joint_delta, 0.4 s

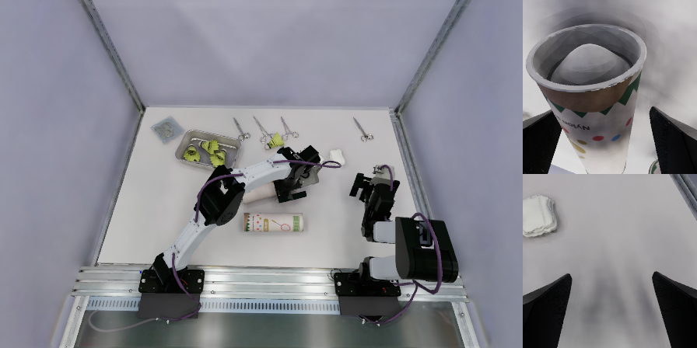R joints -5 79 10 53 9 1, 332 -360 70, 93 -24 -29, -24 -97 4, 84. L joints -52 138 117 -61 -13 24, 331 -26 31, 25 3 -97, -93 -27 -25, 84. Camera -171 16 963, 52 1 -86, 1 -100 -1

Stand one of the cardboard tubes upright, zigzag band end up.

L506486486525499491467
